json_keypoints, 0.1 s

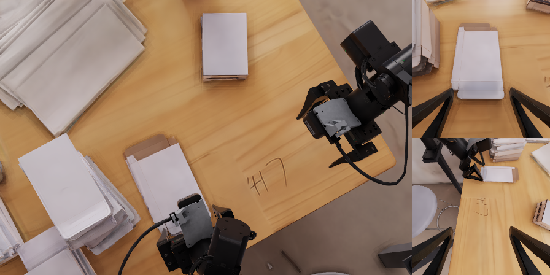R 302 -168 137, -3 69 -73, 100 1 -4, 98. L 302 94 30, 66 -6 -75, -10 -99 -1, 97. Camera 206 120 1264, 17 -11 -98, -52 -86 0
{"right": {"points": [305.9, -251.0, 223.8, 243.4, -169.0, 138.8, 360.9, -168.0, 134.7]}, "left": {"points": [223.6, 101.1, 120.1, 296.5, 35.7, 29.1, 308.4, 152.5, 30.6]}}

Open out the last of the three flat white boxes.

{"right": {"points": [305.9, -251.1, 223.7, 243.0, -169.1, 138.7, 361.1, -168.1, 134.5]}, "left": {"points": [221.9, 102.6, 109.4, 291.4, 34.9, 17.3, 306.7, 152.1, 18.7]}}
